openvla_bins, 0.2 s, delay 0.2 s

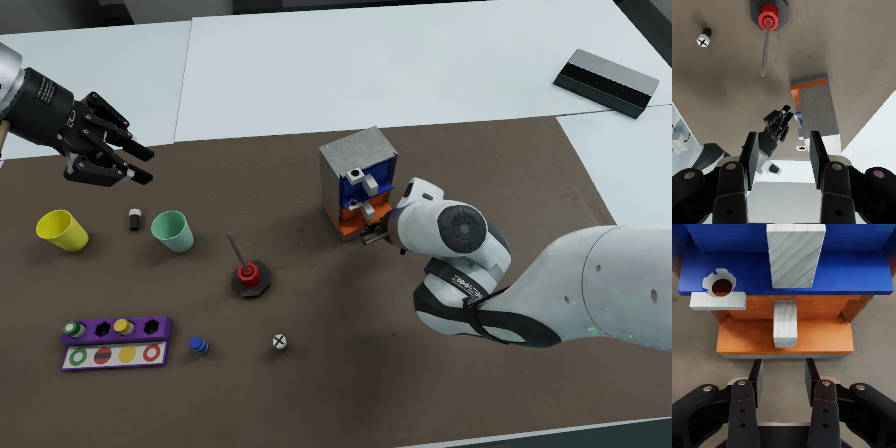R 92 4 856, -26 -2 97, 89 -39 23, 38. L -278 -84 540, 50 36 79, -19 -84 50, 42. Camera 810, 0 -51 -86

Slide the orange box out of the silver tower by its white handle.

128 128 128 128 128 128 110 128 128 128 128 128 128 120
